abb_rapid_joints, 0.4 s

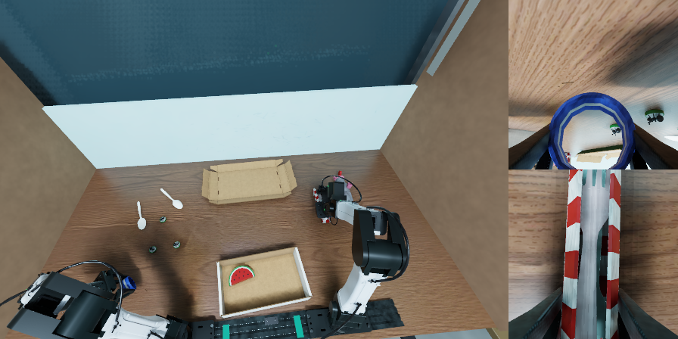R joints -10 107 56 -10 -1 -10, 409 -323 21, 48 -6 -87, -2 -100 6, 36. L joints 69 109 67 -71 27 -51, 158 451 63, 32 -48 -82, 81 58 -2, 52. Camera -45 9 872, 65 -4 -76, -8 -100 -2
T_ROB_R: MoveAbsJ [-10.1,107.1,55.8,-9.9,-1.3,-10.3], vmax, fine, tool0;
T_ROB_R: g_MoveTo 36.0;
T_ROB_L: MoveAbsJ [68.7,109.0,67.5,-71.3,27.4,-51.2], vmax, fine, tool0;
T_ROB_L: g_MoveTo 51.9;

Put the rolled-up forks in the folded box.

T_ROB_R: MoveAbsJ [-10.1,103.5,58.2,-14.3,-2.1,-10.5], vmax, fine, tool0;
T_ROB_R: g_MoveTo 0.0;
T_ROB_L: g_MoveTo 10.5;
